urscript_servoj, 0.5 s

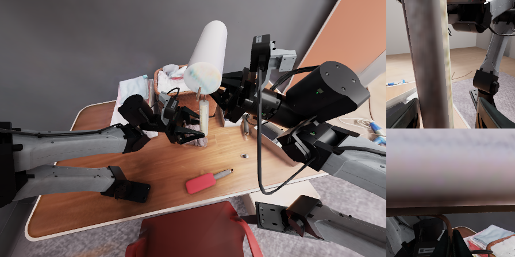R joints 43 61 44 36 -36 12, 184 -3 419, 16 95 27, 99 -16 -1, 4. L joints -37 70 27 52 56 -8, 169 7 280, -6 -99 8, -100 7 2, 50. Camera -47 -29 579, 56 16 -81, 17 -98 -8
servoj([0.7515, 1.0717, 0.7756, 0.6354, -0.6269, 0.2111]) # right
rq_move(245) # right
servoj([-0.6406, 1.2287, 0.4780, 0.8997, 0.9857, -0.1430]) # left
rq_move(125) # left

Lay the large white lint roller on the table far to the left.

servoj([0.7509, 1.0718, 0.7738, 0.6346, -0.6255, 0.2153]) # right
rq_move(255) # right
servoj([-0.6668, 1.2556, 0.5205, 0.8773, 0.9294, -0.1142]) # left
rq_move(247) # left
